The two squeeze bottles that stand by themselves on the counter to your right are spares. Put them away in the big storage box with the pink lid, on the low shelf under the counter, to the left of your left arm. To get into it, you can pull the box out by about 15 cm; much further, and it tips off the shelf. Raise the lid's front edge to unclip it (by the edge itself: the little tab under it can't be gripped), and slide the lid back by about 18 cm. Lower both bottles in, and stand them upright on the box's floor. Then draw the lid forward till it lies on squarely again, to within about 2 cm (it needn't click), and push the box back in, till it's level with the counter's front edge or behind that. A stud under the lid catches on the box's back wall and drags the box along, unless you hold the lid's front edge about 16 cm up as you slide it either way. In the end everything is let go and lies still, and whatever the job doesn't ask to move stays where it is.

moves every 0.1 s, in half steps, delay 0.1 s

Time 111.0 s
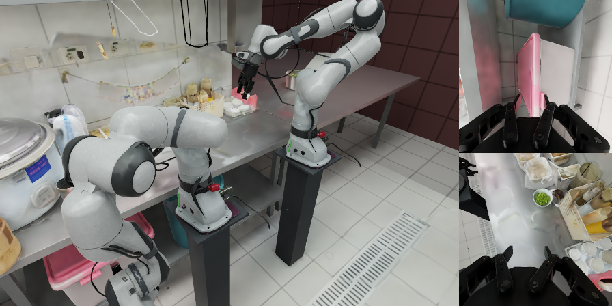C534 R512639590468594489467500594077e638542552 L394736400441541570527591469056e435590370

hold
hold
hold
hold
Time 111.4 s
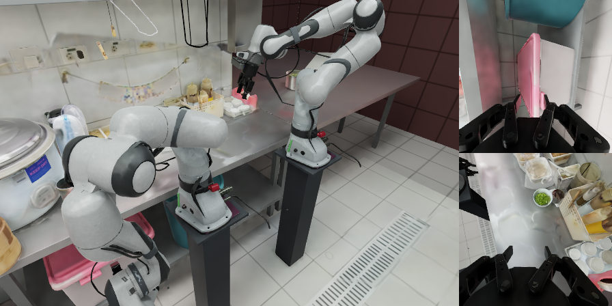C534 R512639590468594489467500594077e638542552 L394736400441541570527591469056e435590370

hold
hold
hold
hold
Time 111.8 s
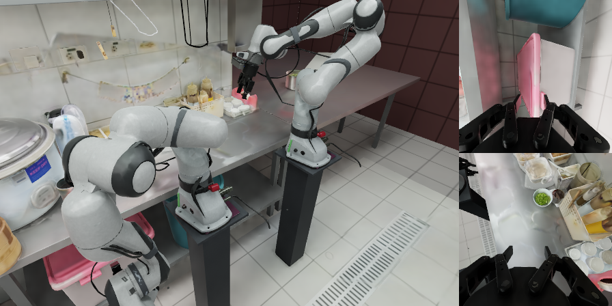C534 R512639590468594489467500594077e638542552 L394736400441541570527591469056e435590370

done
